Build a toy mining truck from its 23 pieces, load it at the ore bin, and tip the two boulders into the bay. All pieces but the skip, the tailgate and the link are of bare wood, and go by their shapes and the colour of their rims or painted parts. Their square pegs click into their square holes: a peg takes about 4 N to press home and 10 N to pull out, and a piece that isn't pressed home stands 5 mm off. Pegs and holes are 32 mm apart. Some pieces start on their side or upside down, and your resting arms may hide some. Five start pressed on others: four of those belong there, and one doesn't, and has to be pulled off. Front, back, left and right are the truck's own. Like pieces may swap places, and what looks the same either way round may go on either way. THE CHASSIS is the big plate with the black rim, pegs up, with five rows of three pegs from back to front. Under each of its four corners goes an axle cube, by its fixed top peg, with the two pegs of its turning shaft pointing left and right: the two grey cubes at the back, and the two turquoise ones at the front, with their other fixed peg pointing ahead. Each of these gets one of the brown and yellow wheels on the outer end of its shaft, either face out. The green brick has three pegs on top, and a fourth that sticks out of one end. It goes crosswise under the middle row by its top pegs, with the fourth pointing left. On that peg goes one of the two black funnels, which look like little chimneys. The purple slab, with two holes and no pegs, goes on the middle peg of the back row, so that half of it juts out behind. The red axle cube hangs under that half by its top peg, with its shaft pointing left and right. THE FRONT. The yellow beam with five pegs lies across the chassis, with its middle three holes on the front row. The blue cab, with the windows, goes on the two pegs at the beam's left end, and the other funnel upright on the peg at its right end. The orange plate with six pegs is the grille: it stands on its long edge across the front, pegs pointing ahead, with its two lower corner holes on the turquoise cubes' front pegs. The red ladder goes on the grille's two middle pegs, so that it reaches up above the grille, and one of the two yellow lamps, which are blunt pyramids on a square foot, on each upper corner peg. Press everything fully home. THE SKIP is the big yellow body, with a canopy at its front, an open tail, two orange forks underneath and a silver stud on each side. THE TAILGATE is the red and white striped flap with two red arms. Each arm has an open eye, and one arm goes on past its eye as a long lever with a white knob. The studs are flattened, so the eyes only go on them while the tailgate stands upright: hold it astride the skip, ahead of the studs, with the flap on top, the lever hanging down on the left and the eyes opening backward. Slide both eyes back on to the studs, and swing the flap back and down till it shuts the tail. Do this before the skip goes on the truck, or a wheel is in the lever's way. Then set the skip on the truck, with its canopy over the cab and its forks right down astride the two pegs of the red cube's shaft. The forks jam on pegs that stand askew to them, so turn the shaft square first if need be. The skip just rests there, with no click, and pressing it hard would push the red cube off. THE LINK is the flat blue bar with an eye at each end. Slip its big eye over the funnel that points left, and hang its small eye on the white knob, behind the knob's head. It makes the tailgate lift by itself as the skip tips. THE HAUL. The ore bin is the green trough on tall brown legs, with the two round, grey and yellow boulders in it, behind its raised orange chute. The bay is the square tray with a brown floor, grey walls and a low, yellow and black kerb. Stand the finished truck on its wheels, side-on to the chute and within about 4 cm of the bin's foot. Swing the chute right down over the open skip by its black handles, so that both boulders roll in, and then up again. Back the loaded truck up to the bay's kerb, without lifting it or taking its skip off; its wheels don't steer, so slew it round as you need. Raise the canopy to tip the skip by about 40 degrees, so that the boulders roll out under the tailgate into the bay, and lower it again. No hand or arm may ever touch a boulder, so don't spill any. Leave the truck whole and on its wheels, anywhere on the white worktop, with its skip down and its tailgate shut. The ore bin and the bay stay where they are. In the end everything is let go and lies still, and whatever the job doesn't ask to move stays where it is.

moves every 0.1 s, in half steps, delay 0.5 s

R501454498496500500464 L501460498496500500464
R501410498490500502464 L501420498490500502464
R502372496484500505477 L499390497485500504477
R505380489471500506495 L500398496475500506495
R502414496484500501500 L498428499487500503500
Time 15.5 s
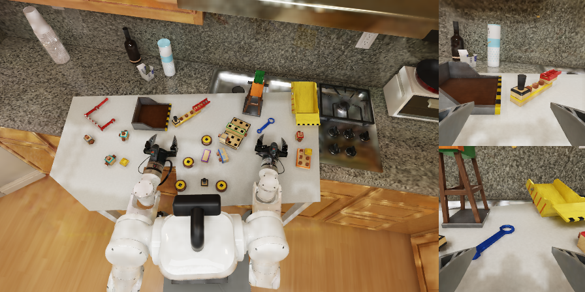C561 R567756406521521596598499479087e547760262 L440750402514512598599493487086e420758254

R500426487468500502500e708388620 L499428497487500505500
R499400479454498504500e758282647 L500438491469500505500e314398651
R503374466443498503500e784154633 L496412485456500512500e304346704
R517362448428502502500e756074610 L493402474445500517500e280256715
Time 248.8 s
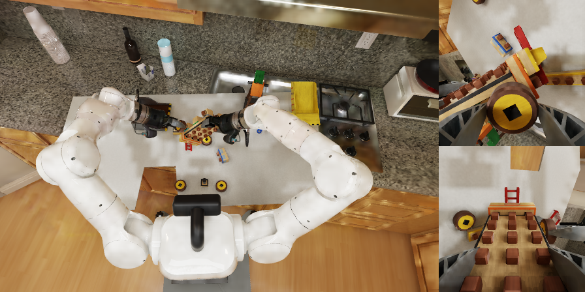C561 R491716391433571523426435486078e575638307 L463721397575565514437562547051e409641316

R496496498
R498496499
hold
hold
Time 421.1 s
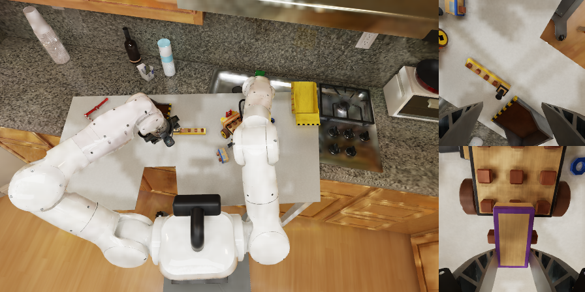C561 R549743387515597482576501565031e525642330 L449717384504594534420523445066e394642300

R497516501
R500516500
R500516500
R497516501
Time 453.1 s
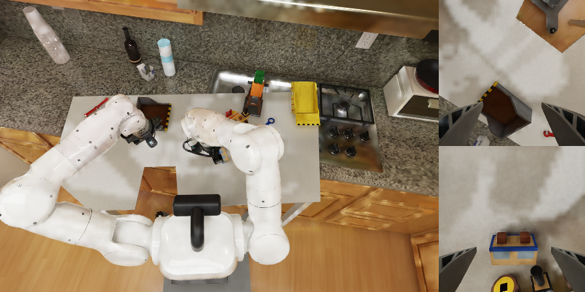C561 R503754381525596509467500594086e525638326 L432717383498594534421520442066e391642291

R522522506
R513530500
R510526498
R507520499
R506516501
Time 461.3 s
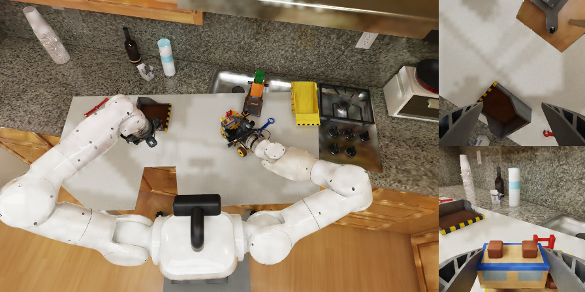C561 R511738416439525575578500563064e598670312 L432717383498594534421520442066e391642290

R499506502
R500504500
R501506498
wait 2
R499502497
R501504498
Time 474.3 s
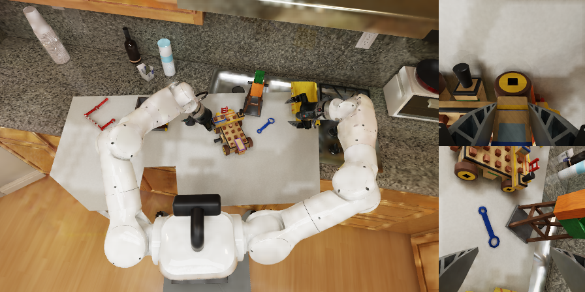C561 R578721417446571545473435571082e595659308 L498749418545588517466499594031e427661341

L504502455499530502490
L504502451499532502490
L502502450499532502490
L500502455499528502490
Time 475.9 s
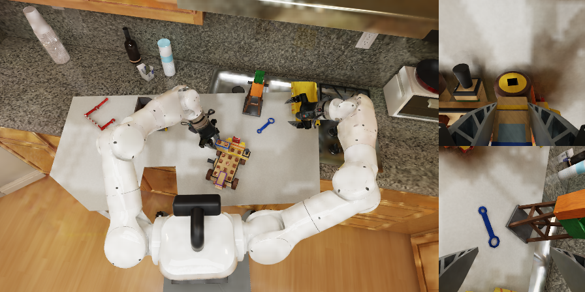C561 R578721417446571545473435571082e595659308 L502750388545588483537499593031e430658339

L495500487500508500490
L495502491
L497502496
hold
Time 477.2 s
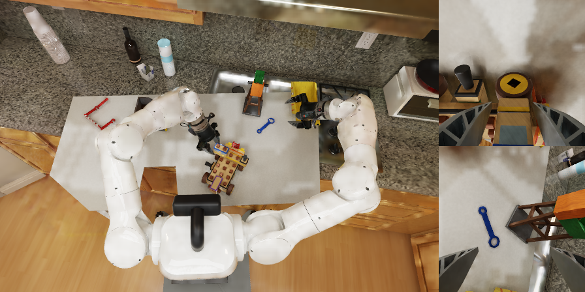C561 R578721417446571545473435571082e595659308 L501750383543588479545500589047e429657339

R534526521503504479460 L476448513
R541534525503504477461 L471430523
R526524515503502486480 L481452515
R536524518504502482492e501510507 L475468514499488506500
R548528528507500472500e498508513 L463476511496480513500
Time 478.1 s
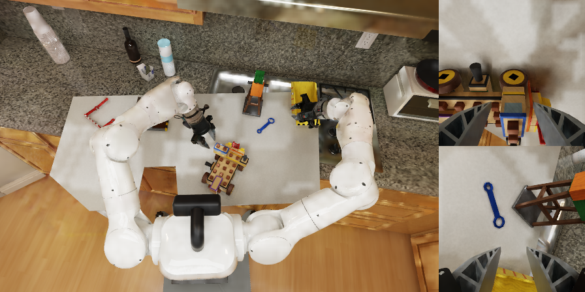C561 R586727422459577549465438570031e593659310 L495740386542588479544501590047e427654336

R545518536508490466500 L444504510497466519500
R536514536510486467500 L441506511497464519500e503474479
R530512535510484467500 L441506511497464519500e507476481
R523512531509482469500 L438508512499466520500
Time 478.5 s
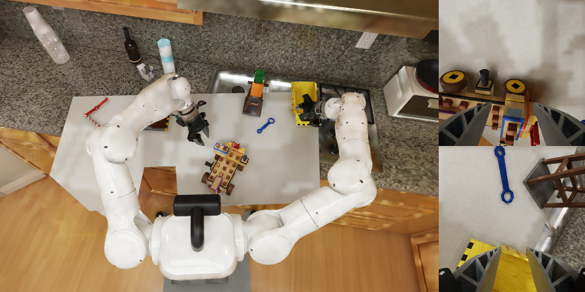C561 R595732427474581552453442566031e592660312 L488737388536592483529507595047e427651334

R515510532508478470500 L439506510500466518500
R508512529505476471500 L439506510501464516500
R505510527504476473500 L438506512501464516500
R497512525503474475500 L437506509504464515500
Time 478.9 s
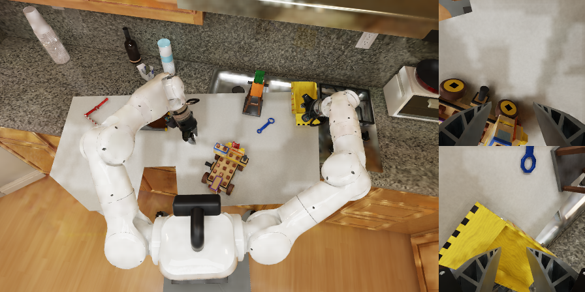C561 R604736434490582556434452558031e590660317 L476738390528595488502511599047e426647331

R496516522503472475500 L439506510504464515500
R489520517501472476500 L437506509504464515500
R487522513498472477500 L438506512505464513500
R479524510497470479500 L437504511507464512500
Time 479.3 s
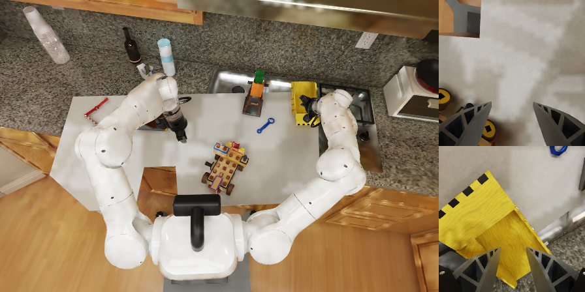C561 R608738440498580560417466544031e587661321 L464740393517598494476510596047e426644328

R479526505495468478500 L437506509507464512500e516482486
R478532500493468479500 L438506508507464512500e528480485
R477534497492468480500 L430506510508464515500
R488522496495482491500 L430506510509462513500
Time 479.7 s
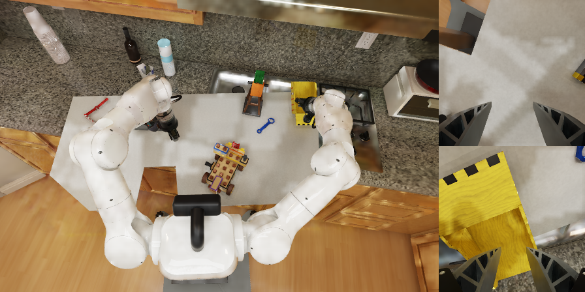C561 R607741444501579561406480528031e585662325 L453741395509600500453504588047e424642325

R498508499 L437506509510464512500e526488493
R500498500 L436506508511464510500e539486493
L430504510512464512500
L428506509512464512500
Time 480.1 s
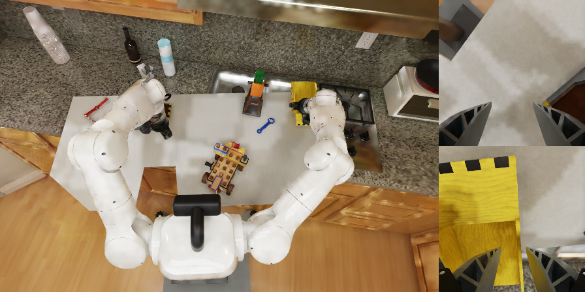C561 R601746446499581558400497502031e581663329 L439743398498600507429494570047e426639322

L435506510513464511500
L435506510515464510500e541498502
L433504509516466508500e543500503
L429504508515466510500
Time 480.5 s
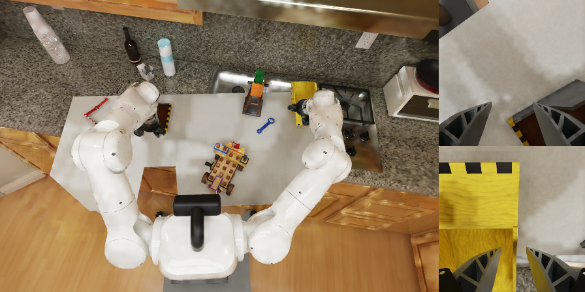C561 R600748446498582557400500497031e580664330 L426744401488598513414484548047e430637321

L429506508516464508500
L436510508517466506500
L434510508518466509500
L437508507519468507500
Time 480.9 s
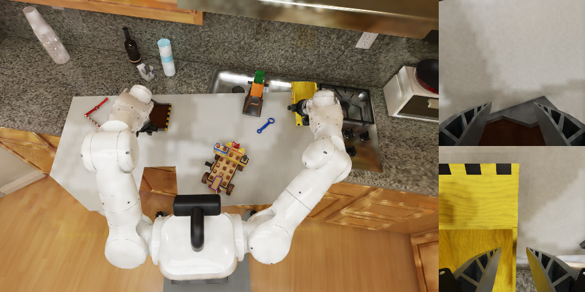C561 R600748446498582557400500497031e580664330 L413745403478596518406475522047e436637321

L438508508520468505500
L437508507520466505500
L438510508520468505500
L438510508522470504500
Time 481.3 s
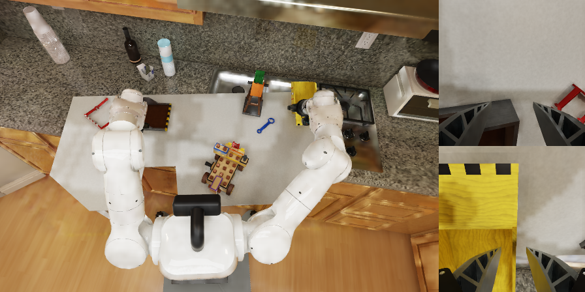C561 R600748446498582557400500497031e580664330 L400746406468592524405469493047e440638322

L438510508523470503500
L440510504523470503500e474510512
L445508507523472503500
L470508501513482500500
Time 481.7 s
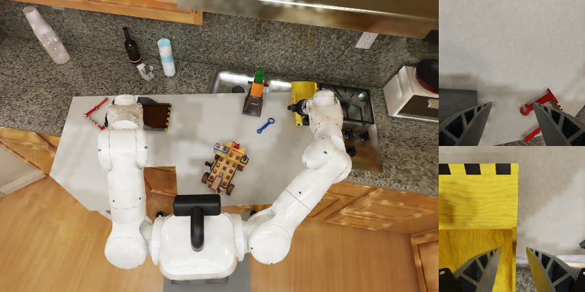C561 R600748446498582557400500497031e580663330 L387747409459586529411469466047e441640325

L475508501511486501500
L471504506515484501500
L470506503513484500500
L479506501509488500500
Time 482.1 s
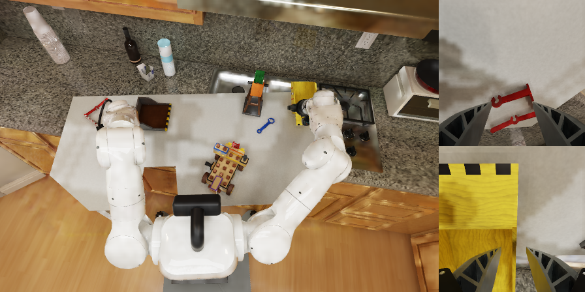C561 R600748446498582557400500497031e580663330 L375748411450579534422475443047e438642327

L481504502509490500500
L483502503511490501500
L484502501509490500500
L487506500509492500500
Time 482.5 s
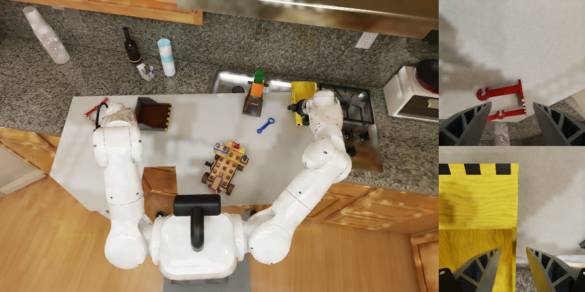C561 R600748446498582557400500497031e580663330 L369749412446576536429482432047e436643329

L486506502509492500500
L488506501507492499500
L494504499504494500500
hold
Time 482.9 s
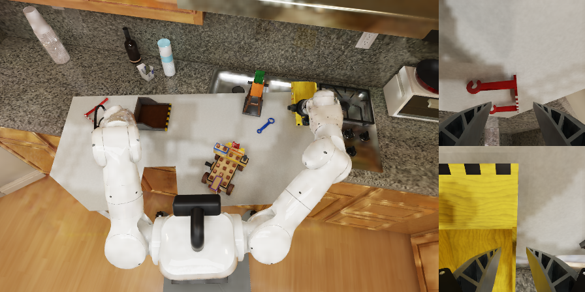C561 R600748446498582557400500497031e580663330 L365749413443573538435487425047e434644330

hold
hold
hold
hold
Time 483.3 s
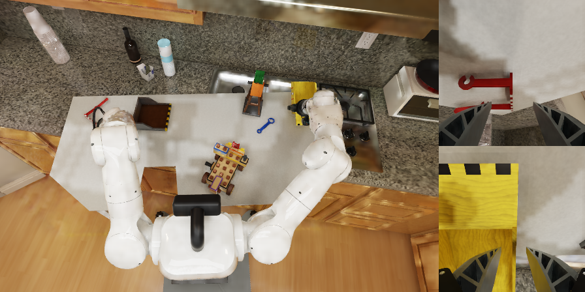C561 R600748446498582557400500497031e580663330 L362750413441571538439491421047e433645330

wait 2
R500504509
R497508519
R497522525
R497528523
R500526518
R501518516
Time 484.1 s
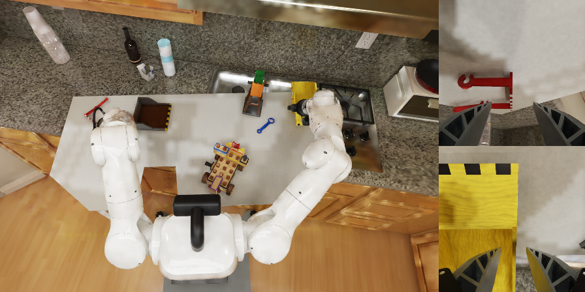C561 R600748446498582557400500497031e580664331 L362750413440570538439492421047e433646331

R499516515
R498516513
R499514511
R499512511
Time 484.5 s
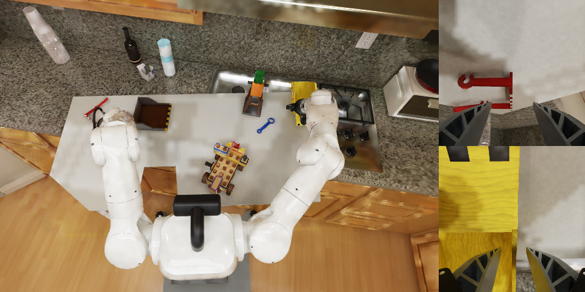C561 R600753450498582557400500498031e578669335 L362750413440570538440492421047e433646331

R498512508
R498510508
R498508508
R497506505
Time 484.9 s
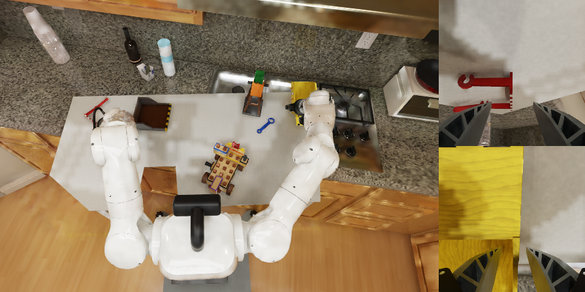C561 R600756452498582557400500498031e576673337 L362750413440570538439492421047e433646331

R496502503
R499502502500500500470
R499502502500500500470
R498502499500500500484
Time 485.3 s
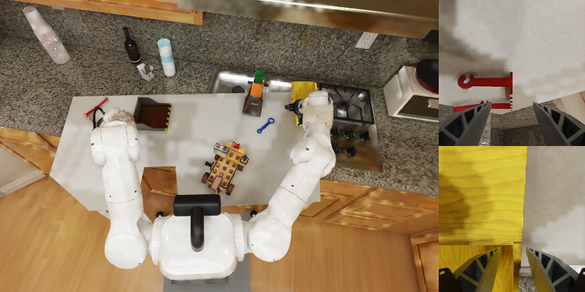C561 R600758454499582557400500498031e575675339 L362750413440570538439492421047e433646331

hold
hold
hold
hold
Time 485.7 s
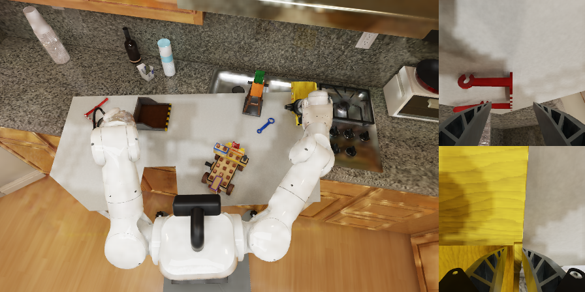C561 R600758454499582557400500498011e575676339 L362750413440570538439492421047e433646331

hold
hold
hold
R498458499
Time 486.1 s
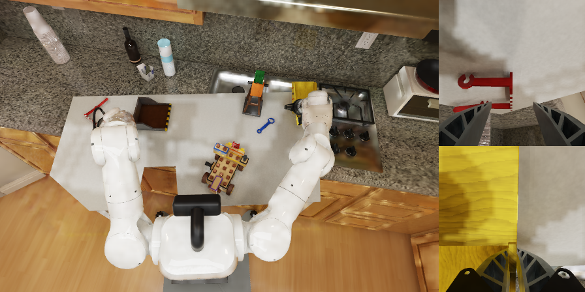C561 R600758454499582557400500498005e575675339 L362750413440570538439492421047e433646331

R496416498500502500496
R487406485498516499496
R475428465496530500496
R455464447495532502496
R454482444495532502496
R450494442495534502496
R452494443496534500496e477448475
R470494465498518499496e480466486
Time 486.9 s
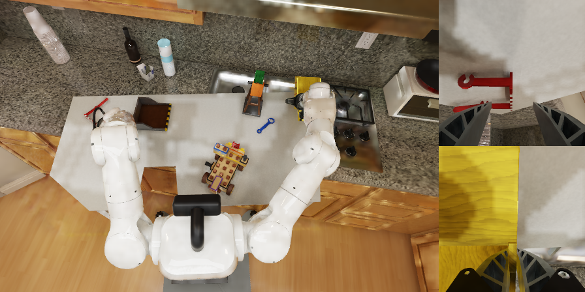C561 R598745451504583556400500506005e575666335 L362750413440570538439492421047e433646331

R477498464499518497496
R476500453501532498496
R470498465500520500496
R472500466501520498496
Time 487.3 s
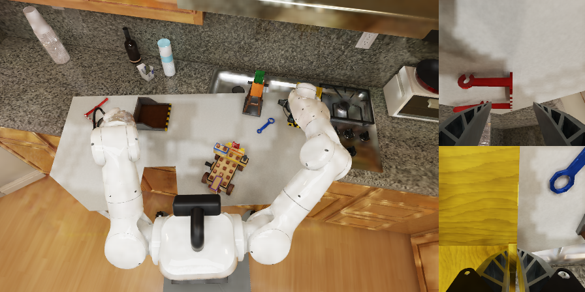C561 R589742440516585550405499531005e575654328 L362750413440570538439492421047e433646331

R471500455502530496496
R471500468500518500496
R474500467501520498496
R471502455504532497496
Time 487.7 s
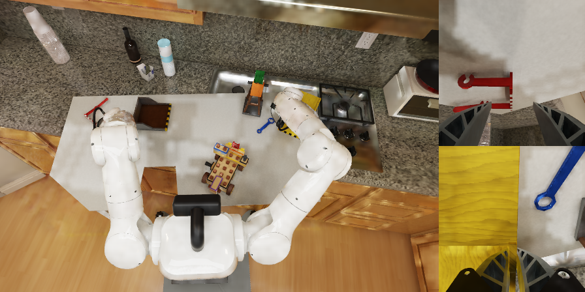C561 R583743431524586545412500547005e571647325 L362750413440570538439492421047e433646331

R469504467501518498496
R478508472502518496496
R480510468504524496496
R470516465502520496496
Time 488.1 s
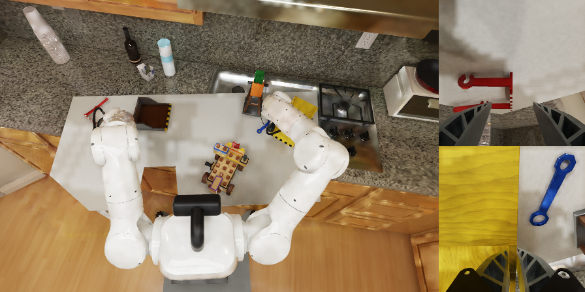C561 R577744424532586541420501560005e567644324 L362750413440570538439492421047e433646331

R485520477502516496496e471498513
R489520486503512499496
R495520488503508499496
R497516492501508498496
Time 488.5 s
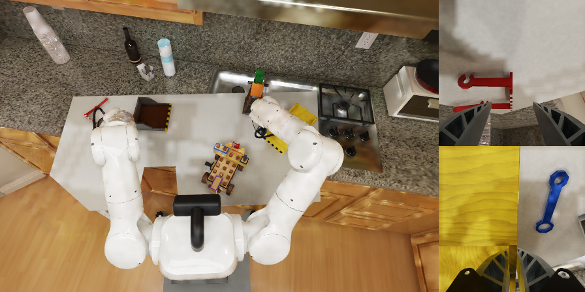C561 R572745416540584536432500573005e563642325 L362750413440570538439492421047e433646331

R496514496501506498496
R496510498501506498496
R497508496503506499496
R497508496503506499496
